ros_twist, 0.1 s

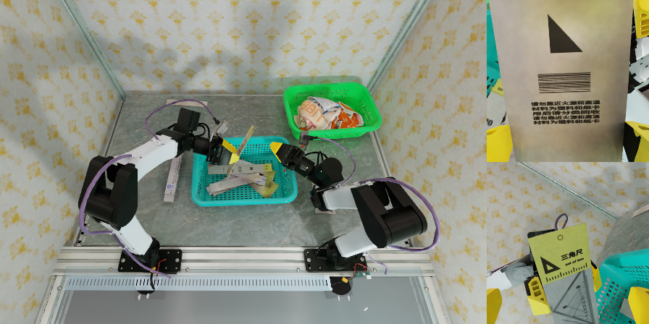R 310 -100 212, 54 82 17, 48 -13 -87, 93. L 302 28 181, -13 -95 -28, -74 -9 67, 73. Camera -112 3 855, 50 -1 -87, 0 -100 0

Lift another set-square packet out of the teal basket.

right_twist: {linear: {x: 0.000, y: 0.000, z: 0.000}, angular: {x: 0.00, y: 0.00, z: 0.00}}
right_gripper: {position: 0.093}
left_twist: {linear: {x: 0.034, y: -0.070, z: 0.014}, angular: {x: -0.22, y: 0.41, z: 0.17}}
left_gripper: {position: 0.068}
